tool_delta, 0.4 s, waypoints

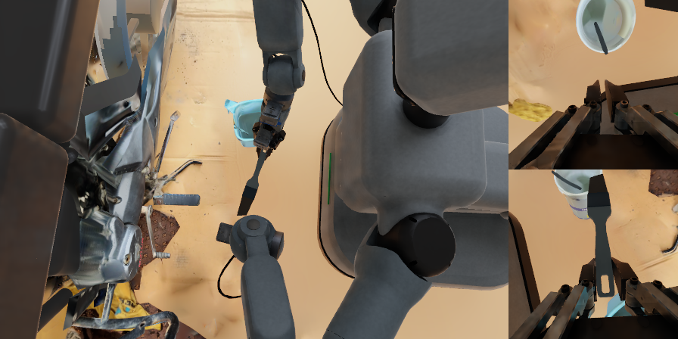R 30 1136 296, -16 87 -46, -94 1 35, 20. L 42 1093 33, 14 99 -1, 25 -2 97, 8. Camera 1383, 0 98 22, 100 0 0

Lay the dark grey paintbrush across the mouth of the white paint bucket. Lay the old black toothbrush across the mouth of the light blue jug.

R500500500500500500480 L556499599482483449514
